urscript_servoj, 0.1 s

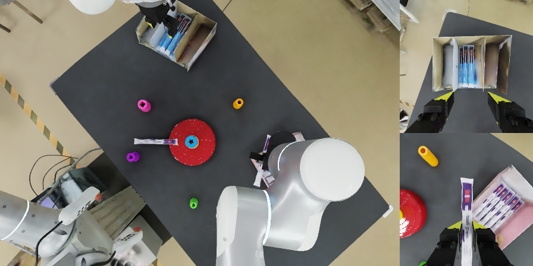R joints 24 -52 -8 82 -38 19 8, 724 -179 125, -4 -2 -100, 55 -84 -1, 16. L joints -17 -50 33 62 22 19 -21, 745 349 153, 0 0 -100, 33 -94 0, 59. Camera 601 -7 845, 3 4 -100, 77 -64 0
servoj([0.4179, -0.9077, -0.1424, 1.4288, -0.6574, 0.3279, 0.1409]) # right
rq_move(206) # right
servoj([-0.3025, -0.8725, 0.5763, 1.0885, 0.3769, 0.3352, -0.3728]) # left
rq_move(77) # left

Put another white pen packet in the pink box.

servoj([0.3973, -0.9417, -0.1843, 1.3645, -0.6399, 0.3415, 0.2522]) # right
rq_move(255) # right
rq_move(75) # left
